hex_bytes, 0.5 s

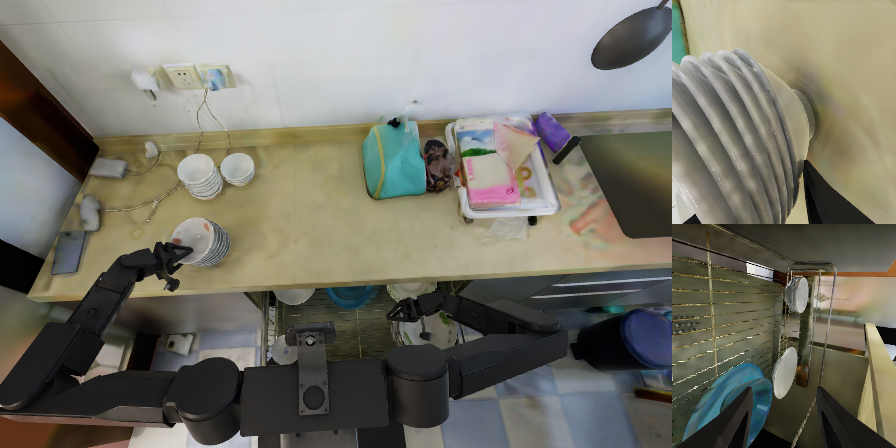R 172 1155 241, -86 46 -21, -45 -89 -9, 45. L -469 956 392, 61 62 50, -49 79 -38, 32. Camera 1021, -1 89 46, 100 1 0

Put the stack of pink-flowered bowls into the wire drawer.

83C8254E48767618698AD7FD7F77FF800800800FFF
